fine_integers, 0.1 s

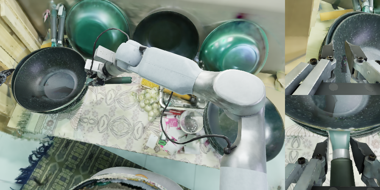R 479 293 160, -5 64 -76, 100 6 0, 30. L 455 633 189, 83 -9 -55, 8 -96 28, 17. Camera 131 -7 939, 39 7 -92, 19 -98 0
47935,29272,16032,-17484,-18617,-6348,3026,45483,63292,18926,25762,3045,13557,1678

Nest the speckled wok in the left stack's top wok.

47926,29274,16027,-17489,-18621,-6344,525,45585,63185,19128,25708,3007,13619,1739
